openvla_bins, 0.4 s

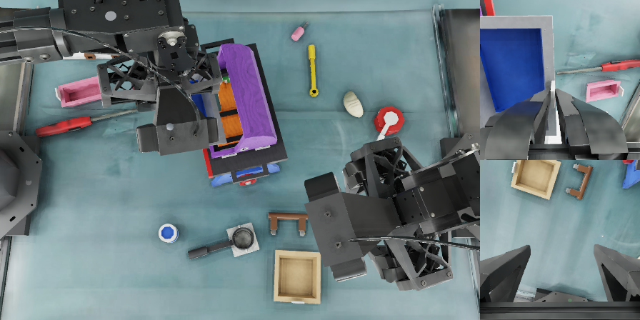R 149 74 508, -19 29 94, -27 -93 23, 60. L -118 -80 609, -24 30 92, -94 17 -29, 3. Camera 783, 0 -26 -97

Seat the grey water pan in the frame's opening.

128 127 128 128 128 128 234 144 126 134 129 129 127 0
